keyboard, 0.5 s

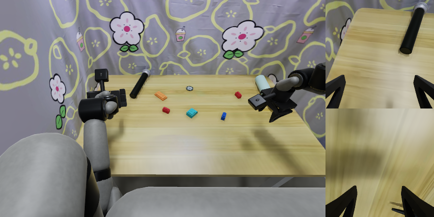R 404 466 416, 0 100 -1, -28 1 96, 57. L -212 442 490, -11 55 83, 99 0 13, 89. Base. Camera 568, 0 72 69, 100 0 0

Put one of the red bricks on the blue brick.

B 24 3 0.0
